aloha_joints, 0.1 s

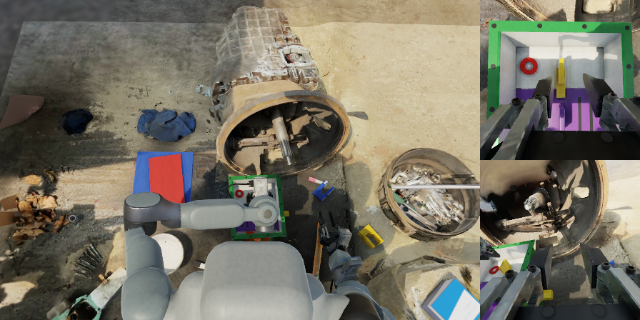R joints -114 47 22 116 41 21 12, 335 -265 285, 94 14 -32, 7 -97 -21, 34. L joints 11 -72 63 -97 -113 -2 -81, 431 -34 206, 46 3 -89, 8 -100 1, 34. Camera 7 17 1583, 38 1 -93, 2 -100 -1
[0.199, -1.265, 1.097, -1.689, -1.975, -0.043, -1.408, 0.34, -1.988, 0.824, 0.376, 2.022, 0.714, 0.359, 0.214, 0.34]

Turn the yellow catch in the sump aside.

[0.201, -1.281, 1.112, -1.674, -1.965, -0.045, -1.417, 0.33, -1.988, 0.824, 0.376, 2.022, 0.714, 0.359, 0.214, 0.33]
